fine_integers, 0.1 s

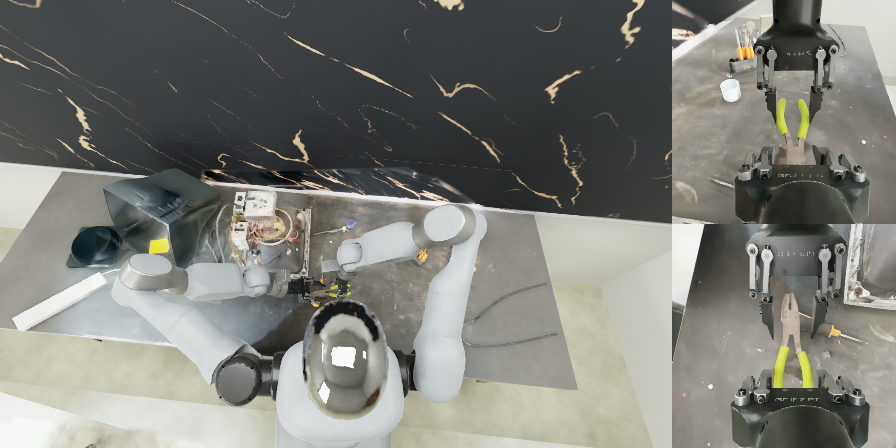R 335 -15 136, -2 14 -99, 100 9 -1, 47. L 330 34 130, 7 -79 -61, -100 -9 0, 50. Camera -88 29 1347, 51 -3 -86, -3 -100 2
33507,-1474,13572,-20415,-22408,-1357,4724,33050,3353,12988,17630,-16110,8605,5024

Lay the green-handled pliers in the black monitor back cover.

33507,-1476,13571,-20432,-22399,-1362,280,33039,3161,12838,17636,-16094,8601,1066
